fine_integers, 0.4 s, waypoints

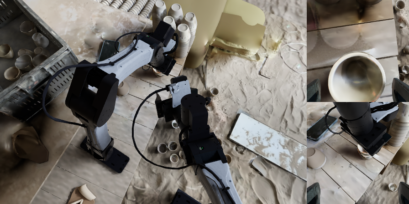R 278 89 201, 55 66 -51, 77 -64 0, 86. L 418 209 69, 35 0 -94, 0 -100 0, 81. Camera 48 13 785, 28 17 -94, 53 -85 0
27788,8926,20079,-21825,-10252,-12488,8557,41825,20932,6928,-30876,-31,-5562,8123

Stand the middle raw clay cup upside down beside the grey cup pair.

27803,8941,19988,-21844,-10259,-12464,8586,41942,20974,5280,-30865,-30,-5668,8014
